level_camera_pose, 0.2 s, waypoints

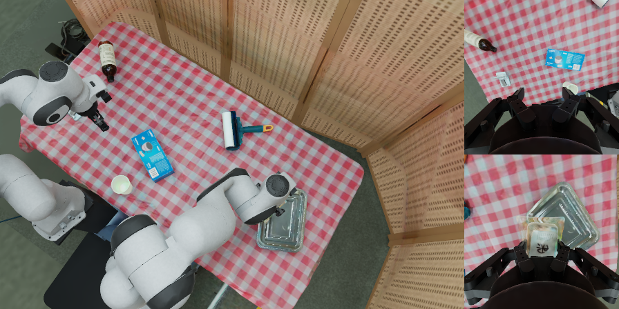R 127 1331 208, 0 100 1, 67 1 -74, 63. L -468 1155 474, 0 100 0, 64 0 -77, 85. Camera 1451, 0 96 29, 100 0 0
R532833302500600501567501426063 L383789369500600500564500423085

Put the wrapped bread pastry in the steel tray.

R539834297499600500567500425063
